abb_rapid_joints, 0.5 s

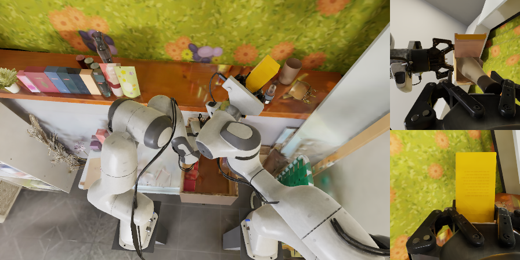R joints 21 -45 24 -146 -78 116 -57, 408 -153 732, 87 -50 -2, -47 -80 -36, 61. L joints -19 25 -12 -140 -141 42 128, 398 -89 585, 11 -45 88, 88 -37 -30, 76. Camera -148 35 1288, 51 2 -86, 7 -100 2
T_ROB_R: MoveAbsJ [21.4,-45.4,23.6,-145.6,-77.8,115.6,-57.3], vmax, fine, tool0;
T_ROB_R: g_MoveTo 60.9;
T_ROB_L: MoveAbsJ [-18.6,25.5,-12.4,-139.7,-141.4,41.8,127.9], vmax, fine, tool0;
T_ROB_L: g_MoveTo 75.6;

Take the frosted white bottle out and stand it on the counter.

T_ROB_R: MoveAbsJ [21.4,-45.0,23.3,-145.3,-77.6,116.1,-57.4], vmax, fine, tool0;
T_ROB_R: g_MoveTo 20.2;
T_ROB_L: MoveAbsJ [-18.4,24.6,-12.1,-140.7,-140.7,42.0,127.6], vmax, fine, tool0;
T_ROB_L: g_MoveTo 5.7;
